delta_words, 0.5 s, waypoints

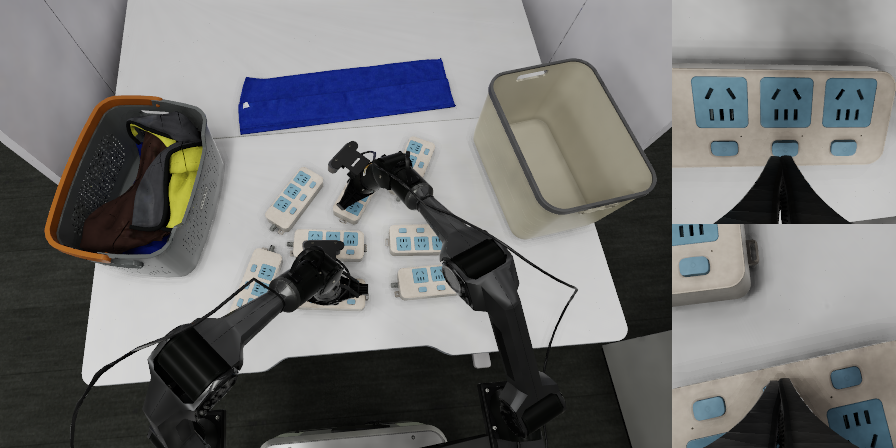R 24 960 482, -33 90 28, 65 0 76, 0. L -29 934 209, 5 100 2, 100 -5 -3, 0. Camera 1004, -2 93 37, 100 2 0

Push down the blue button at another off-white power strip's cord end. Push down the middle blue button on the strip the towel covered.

R right 1 down 8 near 3 tipnear 1 L right 8 down 6 near 1 tipnear 1 cw 1 tipleft 1
